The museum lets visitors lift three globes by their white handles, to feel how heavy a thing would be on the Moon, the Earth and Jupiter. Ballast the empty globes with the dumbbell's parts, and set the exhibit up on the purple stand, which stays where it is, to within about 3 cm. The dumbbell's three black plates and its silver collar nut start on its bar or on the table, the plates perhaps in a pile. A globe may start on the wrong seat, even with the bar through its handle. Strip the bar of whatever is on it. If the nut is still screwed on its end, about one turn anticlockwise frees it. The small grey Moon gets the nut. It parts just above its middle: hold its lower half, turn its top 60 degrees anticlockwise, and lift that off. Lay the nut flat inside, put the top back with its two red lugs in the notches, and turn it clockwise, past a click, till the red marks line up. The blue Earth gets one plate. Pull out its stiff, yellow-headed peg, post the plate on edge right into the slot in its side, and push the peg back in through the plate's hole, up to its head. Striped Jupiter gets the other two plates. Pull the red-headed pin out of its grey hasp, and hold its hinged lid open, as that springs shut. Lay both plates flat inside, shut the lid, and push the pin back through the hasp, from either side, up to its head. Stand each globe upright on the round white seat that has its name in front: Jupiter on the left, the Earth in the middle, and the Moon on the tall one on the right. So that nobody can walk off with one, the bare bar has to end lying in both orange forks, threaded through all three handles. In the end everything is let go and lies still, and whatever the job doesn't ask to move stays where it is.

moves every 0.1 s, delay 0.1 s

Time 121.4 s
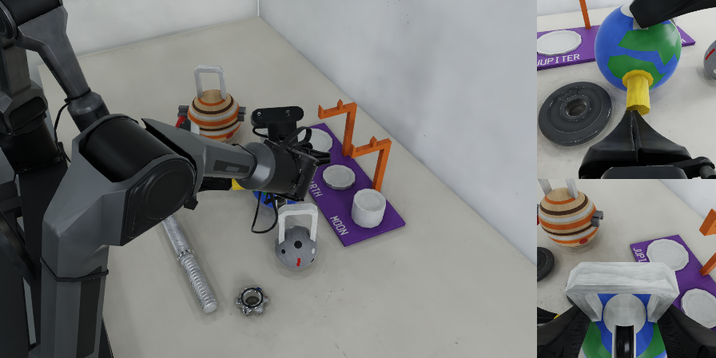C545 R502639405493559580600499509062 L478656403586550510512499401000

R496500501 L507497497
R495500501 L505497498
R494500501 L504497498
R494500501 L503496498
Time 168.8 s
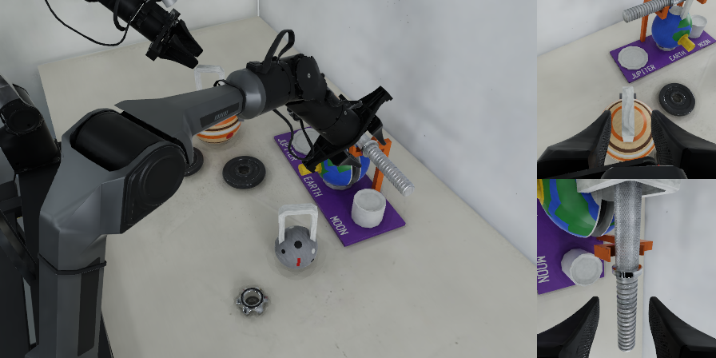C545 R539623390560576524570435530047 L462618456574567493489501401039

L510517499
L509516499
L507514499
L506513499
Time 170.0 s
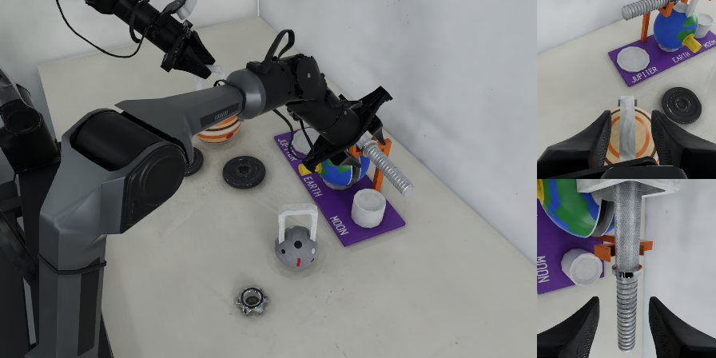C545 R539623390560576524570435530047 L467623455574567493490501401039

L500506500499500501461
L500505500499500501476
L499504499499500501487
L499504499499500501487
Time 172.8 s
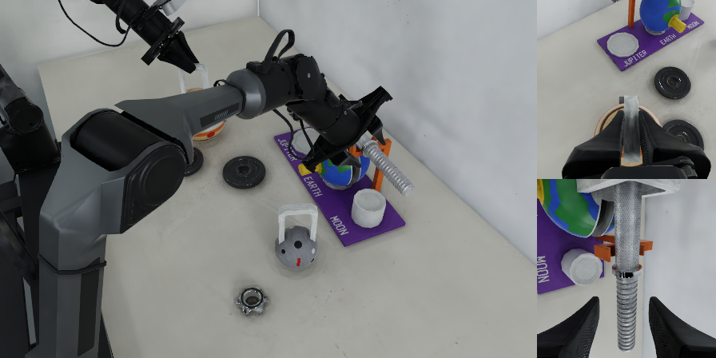C545 R539623390560576524570435530047 L458623458569569481476498403014

L499494507502500496490
L500496506502500497490
L500499506502500498490
L501502506
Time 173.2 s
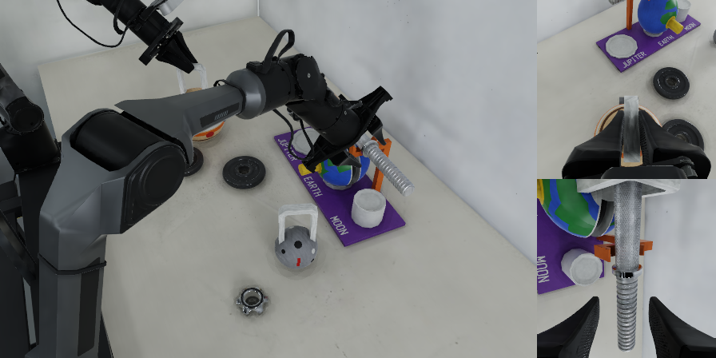C545 R539623390560576524570435530047 L458623458571568480475498403014

L500505507
L500504507
L499504507
L498504507
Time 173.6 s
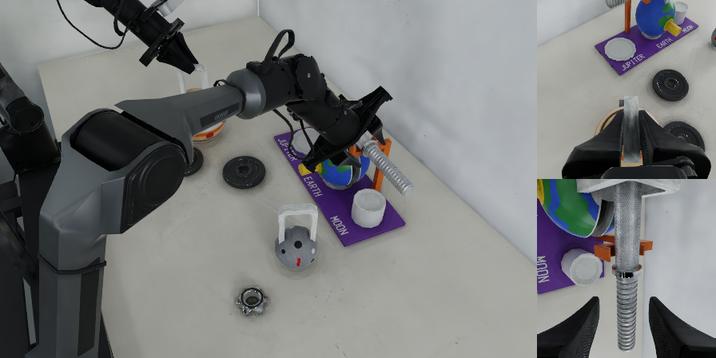C545 R539623390560576524570435530047 L458623457572566480474499404014

L498504507
L498504507
L498504507
L498504508
L498504508
L498504508
L498503508
L498503508
L498503508
L498504507
L498504507
L498504508502498501527
L498504508502498501527
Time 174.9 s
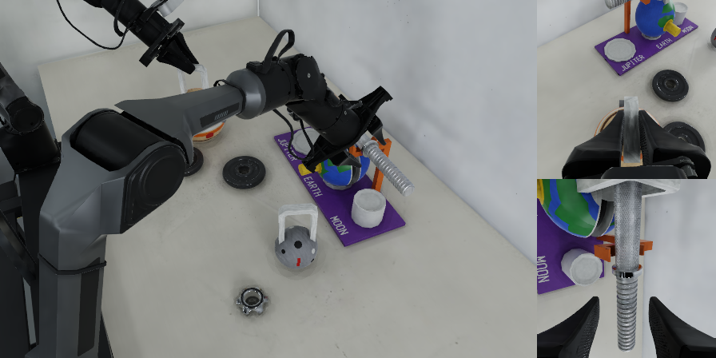C545 R539623390560576524570435530047 L458624457572566479474498404017

L499502508502498500519
L502491507503499498500
L502489504503500497500
L503489503502500497500
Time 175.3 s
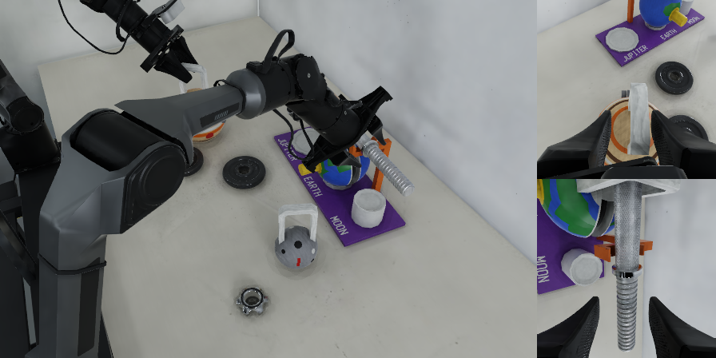C545 R539623390560576524570435530047 L457628459570569481476497403039

L503490502502501497500
L491478503
L478467504
L486466494503497502500
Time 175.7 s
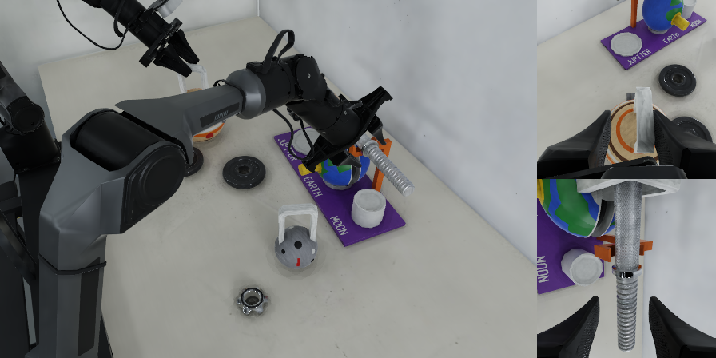C545 R539623390560576524570435530047 L456623461572567483476501403039

L499472484504494506500
L511484473505491507500
L516493469505490506500
L516503467503489503500
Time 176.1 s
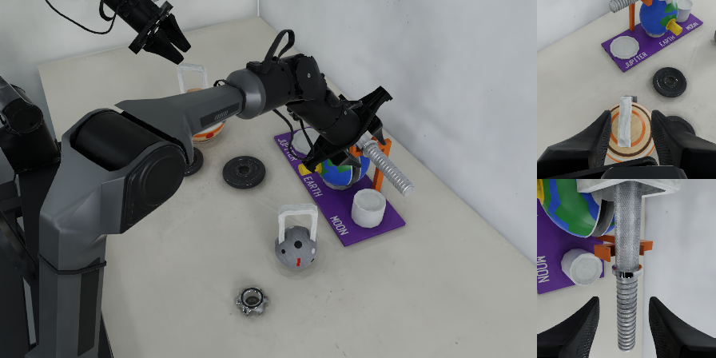C545 R539623390560576524570435530047 L455614454569572489479505402039

L515510466502489501500
L510512475501492500500
L510519478500493499500
L511524477500494498500
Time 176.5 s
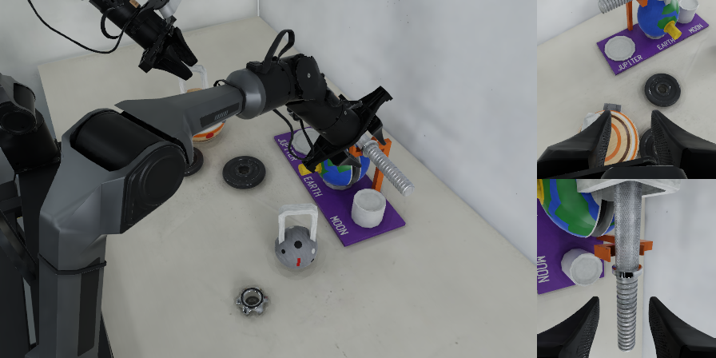C545 R539623390560576524570435530047 L460617443567574497488507401039

L514529474499494497500
L515535476498494497540
L516538478497495496540
L516539479497495496540
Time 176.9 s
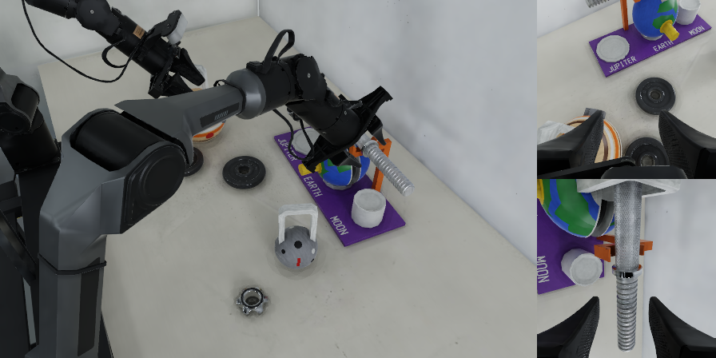C545 R539623390560576524570435530047 L464627434570572500495506400073

L512528485498497497526
L512528486497496497513
L513532484497496497500
L513537483498496497500
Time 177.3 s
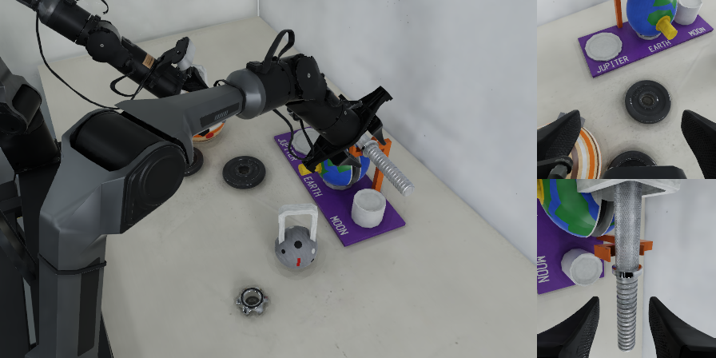C545 R539623390560576524570435530047 L468635430572569501497504400098

L509530487498496498500
L508525489498497498500
L507522490497497498500
L506522490498497498500
